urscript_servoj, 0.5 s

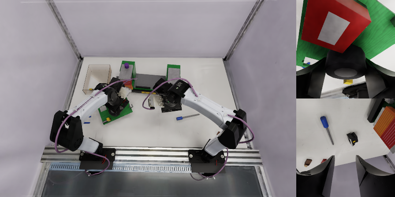R joints 51 91 86 -74 15 -49, 239 -126 189, 31 -3 -95, 94 15 30, 41. L joints -22 83 58 -51 -2 14, 244 221 86, 23 -6 -97, -57 -82 -9, 66. Camera -173 12 956, 50 1 -87, 2 -100 -1
servoj([0.8834, 1.5814, 1.4924, -1.2995, 0.2607, -0.8591]) # right
rq_move(138) # right
servoj([-0.3912, 1.4425, 1.0048, -0.8914, -0.0278, 0.2382]) # left
rq_move(66) # left

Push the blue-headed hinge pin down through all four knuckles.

servoj([0.8701, 1.7332, 1.3209, -1.2508, 0.1926, -0.9471]) # right
rq_move(140) # right
rq_move(183) # left
